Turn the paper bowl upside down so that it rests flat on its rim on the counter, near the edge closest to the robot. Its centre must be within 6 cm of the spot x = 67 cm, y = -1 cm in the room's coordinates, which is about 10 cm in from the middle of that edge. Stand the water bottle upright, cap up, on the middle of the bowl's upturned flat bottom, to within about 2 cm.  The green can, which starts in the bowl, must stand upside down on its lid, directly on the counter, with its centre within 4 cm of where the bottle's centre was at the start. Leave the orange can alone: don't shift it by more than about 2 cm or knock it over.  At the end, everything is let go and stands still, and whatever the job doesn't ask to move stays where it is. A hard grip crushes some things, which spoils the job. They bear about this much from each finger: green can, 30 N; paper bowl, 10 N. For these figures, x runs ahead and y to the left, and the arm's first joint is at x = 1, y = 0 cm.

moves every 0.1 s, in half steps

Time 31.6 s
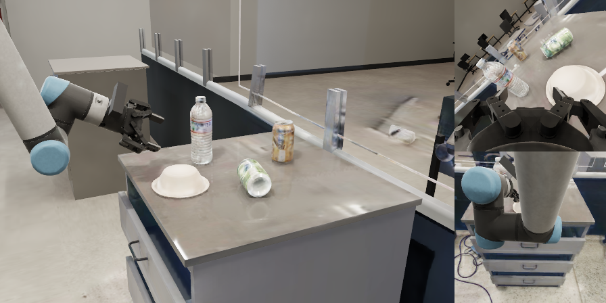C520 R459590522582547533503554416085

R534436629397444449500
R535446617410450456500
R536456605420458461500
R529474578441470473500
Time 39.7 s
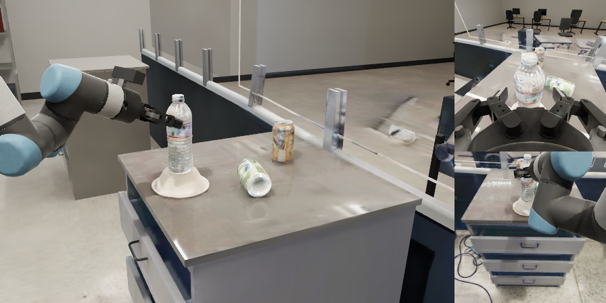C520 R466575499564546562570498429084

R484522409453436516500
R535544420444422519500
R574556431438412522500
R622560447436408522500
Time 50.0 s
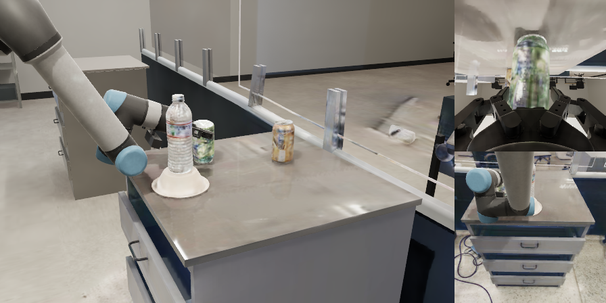C520 R487598551586538534463500593081

R406440462500500500507
R383422452
R385422454
R398428457
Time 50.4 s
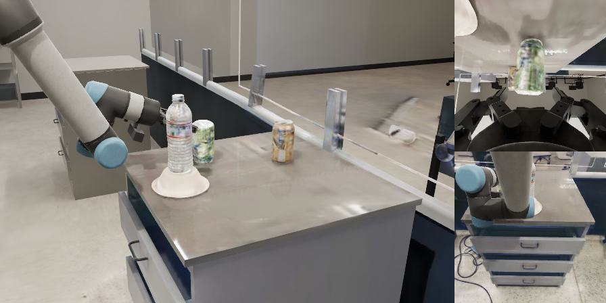C520 R475591547586538534463500593085

R427446469
R454462480
R473476488
R487484493
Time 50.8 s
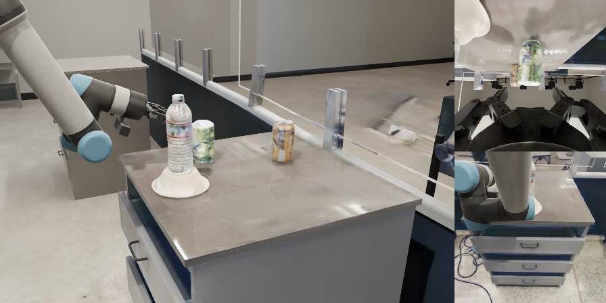C520 R468587544586538534463501593085

R494488497
R496490498
R498490498
R498494500
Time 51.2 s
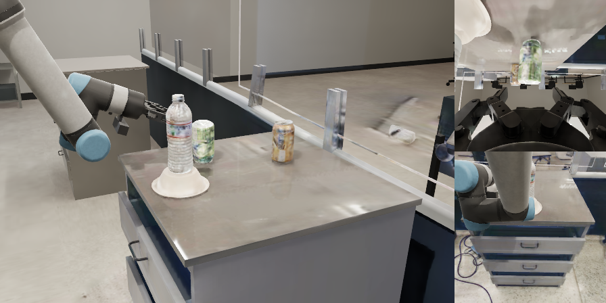C520 R468586543586538534463500593085

R500496500
hold
hold
hold
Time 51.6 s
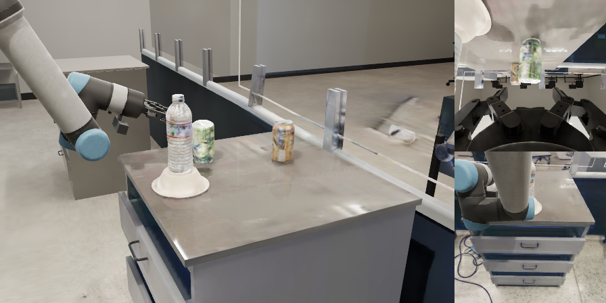C520 R467585543586538534463500593085

hold
hold
hold
hold
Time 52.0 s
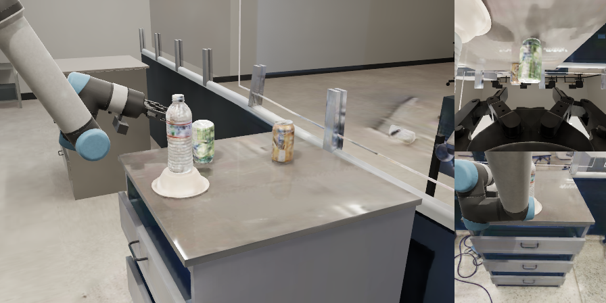C520 R468585543586538534463500593085

hold
hold
hold
hold
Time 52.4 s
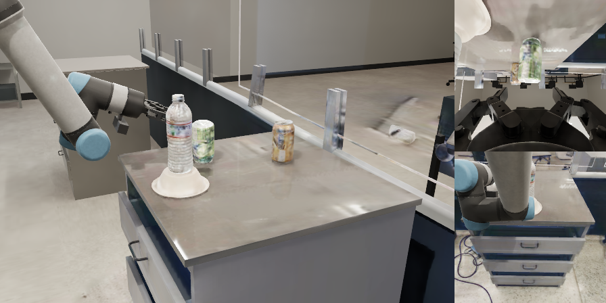C520 R468585543586538534463500593085

hold
hold
hold
hold
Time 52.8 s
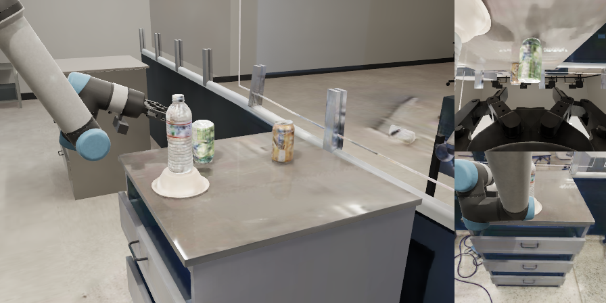C520 R468585543586538534463500593085

done
